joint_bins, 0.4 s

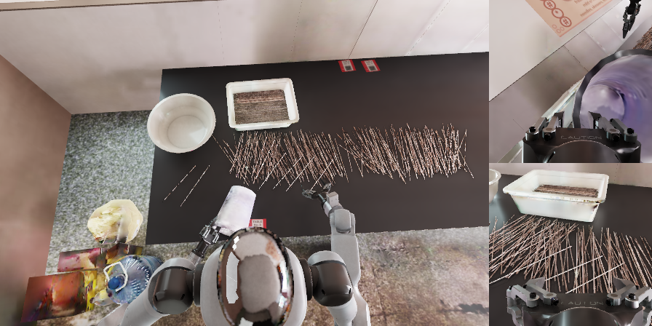R joints -87 68 47 107 12 -25 -27, 421 -333 159, 78 20 -59, 26 -97 2, 101. L joints 92 -47 7 -87 41 -31 -50, 247 140 149, 84 -54 1, -38 -61 -70, 37. Camera 52 12 1389, 37 -1 -93, -4 -100 -1

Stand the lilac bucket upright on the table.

128 128 128 128 128 128 128 255 125 130 133 128 126 130 125 0
